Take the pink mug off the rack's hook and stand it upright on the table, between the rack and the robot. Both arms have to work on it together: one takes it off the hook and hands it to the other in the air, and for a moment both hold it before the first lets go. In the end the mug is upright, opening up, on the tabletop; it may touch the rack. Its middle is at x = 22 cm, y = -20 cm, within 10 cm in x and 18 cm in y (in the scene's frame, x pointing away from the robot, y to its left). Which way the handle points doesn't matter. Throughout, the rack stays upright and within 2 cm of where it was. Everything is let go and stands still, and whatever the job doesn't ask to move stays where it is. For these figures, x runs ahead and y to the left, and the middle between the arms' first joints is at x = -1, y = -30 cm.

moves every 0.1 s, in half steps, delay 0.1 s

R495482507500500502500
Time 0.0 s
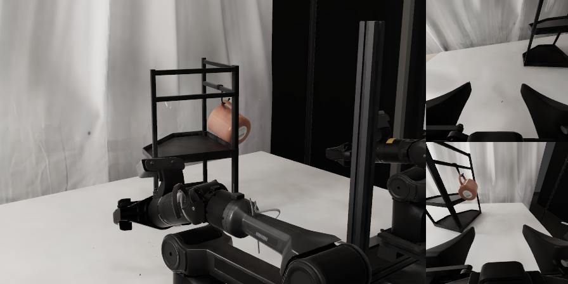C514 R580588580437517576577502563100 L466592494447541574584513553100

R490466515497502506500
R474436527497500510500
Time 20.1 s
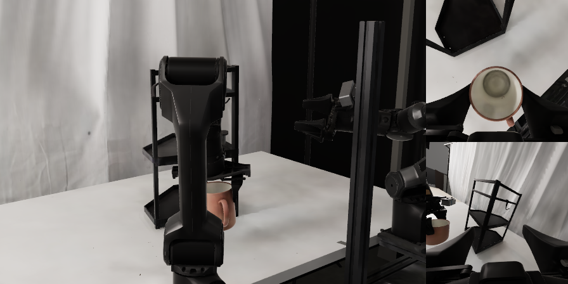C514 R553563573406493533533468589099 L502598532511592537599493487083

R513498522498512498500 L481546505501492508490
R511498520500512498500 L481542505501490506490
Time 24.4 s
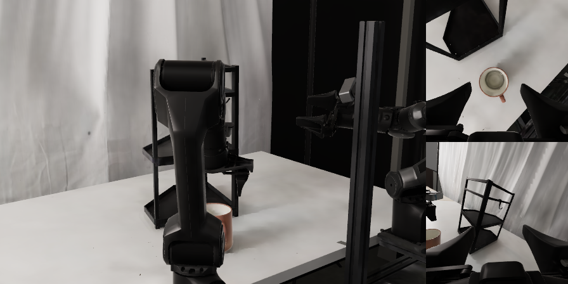C514 R555562577408493540540468586099 L503592530509591540598498481099

R498506498 L481512491494488501500
R500506500 L481516493494488501500
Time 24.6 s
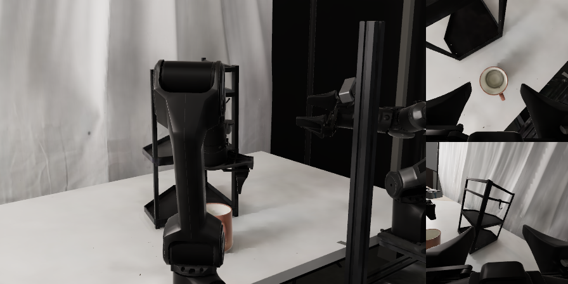C514 R555562577408493540540468586099 L503590530509591540598498481099

R500506500 L482518495494488501500
R500506500 L482520495494488501500
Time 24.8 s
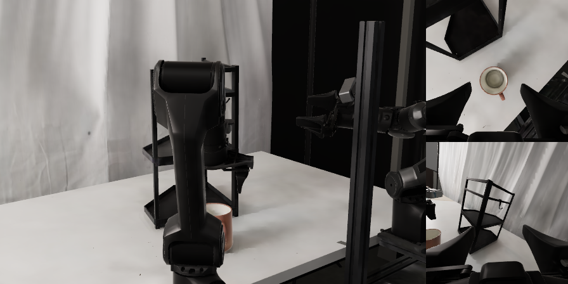C514 R555562576408493540540468586099 L503590530509591540598498481099

R500506500 L482518495494488501500
R500506500 L482520495494488501500
R498504498 L482520495494488501500
R498506498 L482520495493488503500
R498506500 L482518495493488503500
R500506500 L480520495494488501500
R500506502 L480520495494488501500
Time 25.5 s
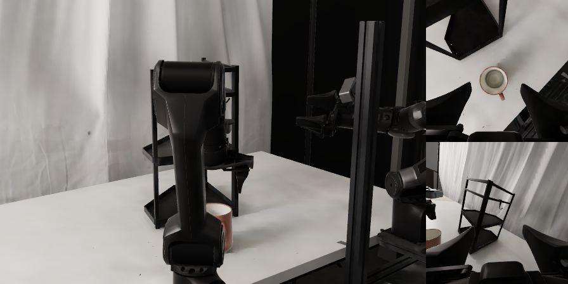C514 R555562576408493539539468586099 L503590530509591540598498481099

R500506502 L480520495493490503500
R500506502 L482518495493488503500
R500506502 L482520495494488501500
R500506502 L480518495493488503500
R500506502 L480518495493490503500
R500506502 L480520495493490503500
R500506502 L480518495493488503500
R500506502 L480518495493488503500
R502504502 L480518495493488503500
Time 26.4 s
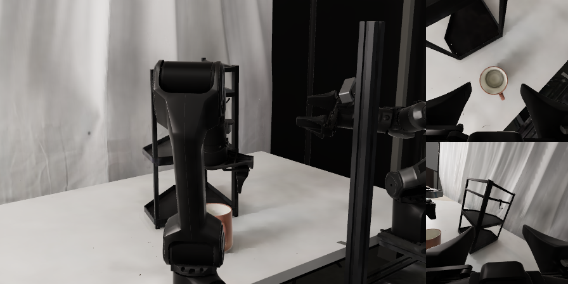C514 R555562576408493539539468586099 L503590529509591540598498482099

L480518495494488501500
L480518497494488501500
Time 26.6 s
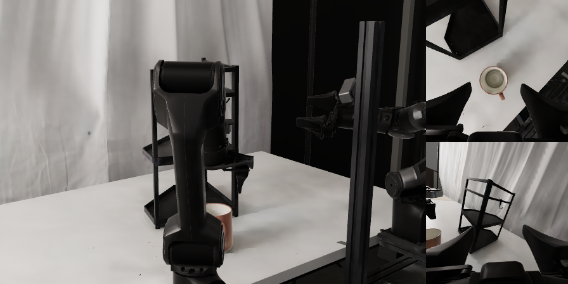C514 R555562576408493539539468586099 L503590529509591540598498482099

L480518497493490503500
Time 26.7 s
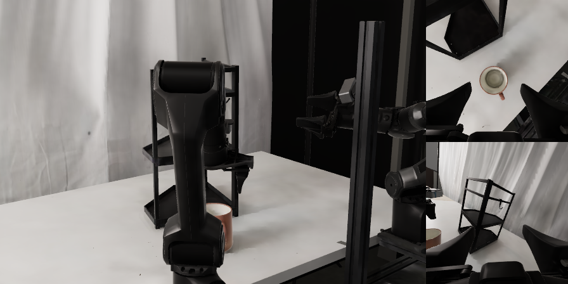C514 R555562576408493539539468586099 L503590529509591540598498482099

done
